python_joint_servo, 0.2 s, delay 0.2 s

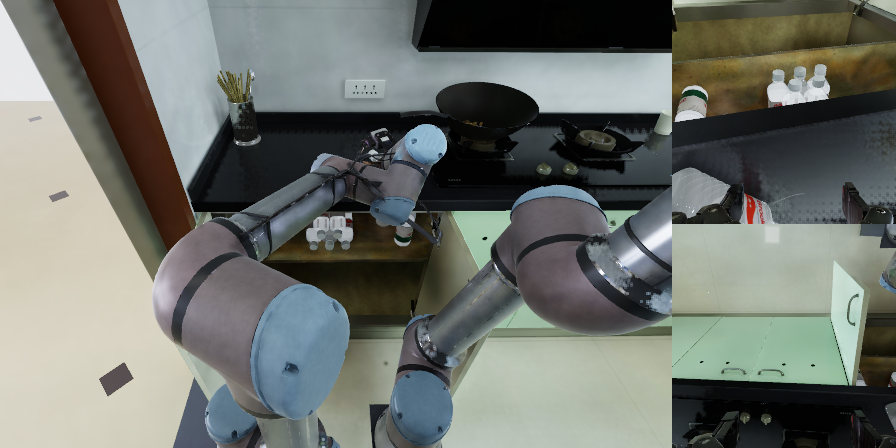R joints -20 -75 0 -11 -61 -109, 146 -548 397, 49 -11 -87, 5 99 -10, 88. L joints -121 -91 -99 -46 120 -16, 518 -129 66, 68 19 -71, -1 97 24, 80. Camera -255 -2 583, 75 -2 -66, -2 -100 1
right.servo_j([-0.349, -1.303, -0.007, -0.187, -1.061, -1.904])
right.gripper.move(0.088)
left.servo_j([-2.107, -1.582, -1.734, -0.807, 2.102, -0.277])
left.gripper.move(0.080)

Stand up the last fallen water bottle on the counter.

left.servo_j([-2.040, -2.043, -0.761, -1.715, 1.866, -0.897])
